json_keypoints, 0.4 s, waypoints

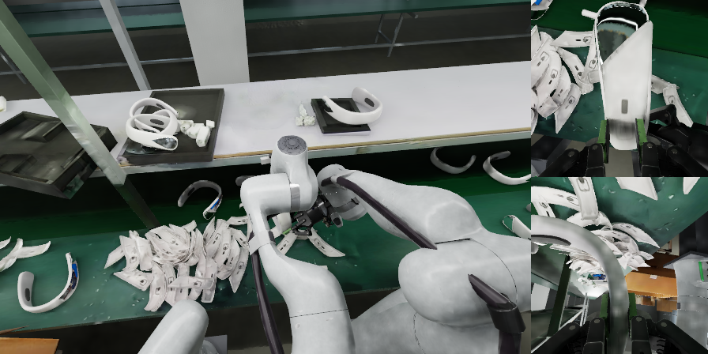R 366 -79 226, -9 78 -62, -96 -23 -14, 20. L 414 -57 346, 21 5 -98, 21 -98 0, 32. Camera -81 21 1073, 64 -4 -76, -10 -99 -3
{"right": {"points": [377.4, -172.0, 300.2, 385.4, -74.0, 228.6, 346.8, -83.1, 222.9]}, "left": {"points": [387.8, -63.0, 462.6, 419.1, -82.4, 345.5, 408.1, -32.0, 345.6]}}

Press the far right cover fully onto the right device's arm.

{"right": {"points": [378.4, -171.9, 300.7, 377.0, -76.3, 227.5, 357.6, -80.8, 224.7]}, "left": {"points": [408.7, -57.2, 463.0, 440.5, -81.7, 347.0, 432.2, -30.5, 345.5]}}
